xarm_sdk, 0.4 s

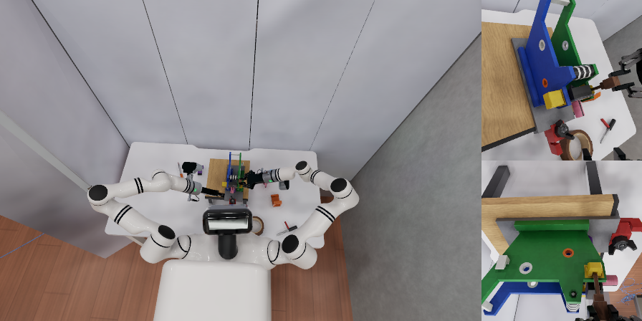R 354 -30 292, 8 79 -60, -100 5 -7, 16. L 275 73 303, 15 -62 -77, -28 -78 57, 29. Camera -178 -48 1465, 48 2 -88, 6 -100 0
right.set_servo_cartesian([354.1, -30.3, 291.9, -173.6, 52.5, -87.8])
right.set_gripper_position(242)
left.set_servo_cartesian([274.7, 73.2, 303.2, 143.8, -17.0, -7.8])
left.set_gripper_position(448)

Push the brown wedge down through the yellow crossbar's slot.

right.set_servo_cartesian([355.3, -30.9, 280.4, -173.2, 52.4, -87.6])
right.set_gripper_position(0)
left.set_servo_cartesian([274.9, 73.4, 303.1, 143.8, -17.1, -7.9])
left.set_gripper_position(455)
